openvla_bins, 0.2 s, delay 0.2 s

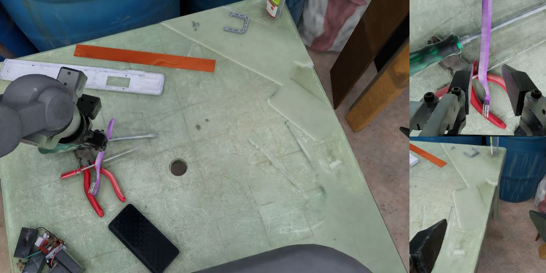R 403 -39 734, -47 -40 79, 81 -56 19, 88. L -241 21 876, 3 22 97, 96 25 -9, 32. Camera 916, 0 -35 -94

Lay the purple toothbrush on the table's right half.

128 128 128 128 128 128 255 128 132 142 128 128 128 91
